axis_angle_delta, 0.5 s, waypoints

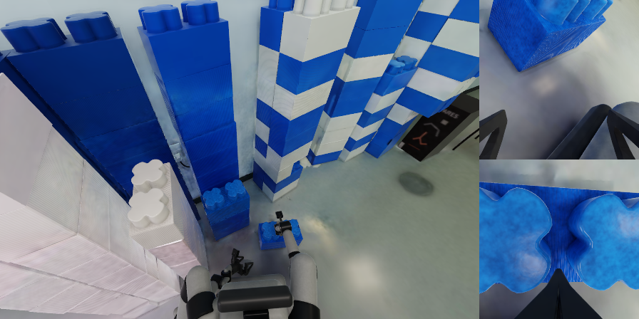R 437 -260 250, 31 -9 -95, 6 -99 12, 0. L 269 -7 201, 41 -79 -46, -56 -62 56, 90. Camera -51 25 1546, 67 -3 -75, -7 -100 -3

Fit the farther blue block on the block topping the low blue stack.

right position: -0.4 -0.4 -0.6; rotation: 0.01 -0.21 -0.98 1.6
left position: -0.5 0.1 -1.2; rotation: 0.44 0.82 -0.37 2.7; gripper: 8.9
